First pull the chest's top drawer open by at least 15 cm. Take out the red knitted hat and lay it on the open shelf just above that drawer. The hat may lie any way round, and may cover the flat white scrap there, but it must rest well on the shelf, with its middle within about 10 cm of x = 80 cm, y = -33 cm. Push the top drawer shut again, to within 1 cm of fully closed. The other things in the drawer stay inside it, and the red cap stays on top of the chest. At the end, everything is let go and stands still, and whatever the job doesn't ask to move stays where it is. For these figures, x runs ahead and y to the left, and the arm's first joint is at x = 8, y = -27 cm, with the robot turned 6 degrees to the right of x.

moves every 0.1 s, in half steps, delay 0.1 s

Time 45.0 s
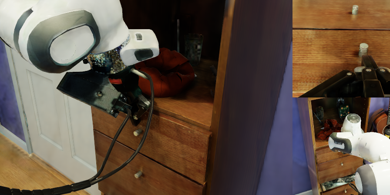C527 R492589391523593528424500565000e394491298

hold
R501502498
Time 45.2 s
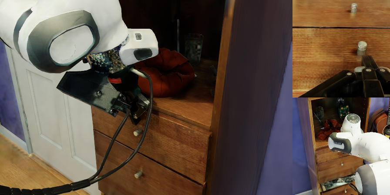C527 R492589391524593528424500565000e394491298

R501502498
hold
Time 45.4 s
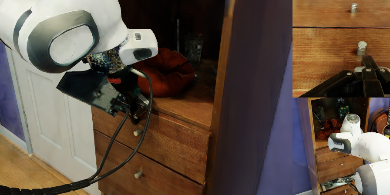C527 R492589391524593528424500565000e394491298

hold
R490494486502500500526
